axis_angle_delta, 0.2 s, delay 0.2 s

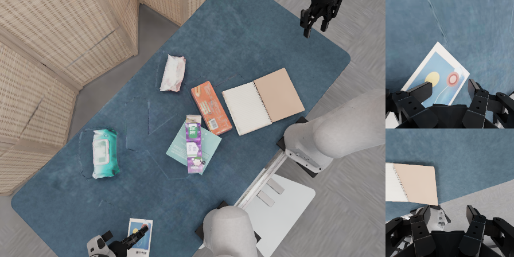R 270 -499 233, -47 20 -86, -40 -92 0, 59. L 214 489 19, -9 -55 -83, -16 -81 56, 60. Camera 232 166 956, 13 -13 -98, -71 -70 -1

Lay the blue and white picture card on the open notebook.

right position: 0.0 0.0 0.0; rotation: -0.53 -0.85 -0.02 0.1; gripper: 5.9
left position: -6.8 0.6 0.7; rotation: 0.61 0.33 -0.72 1.8; gripper: 6.0
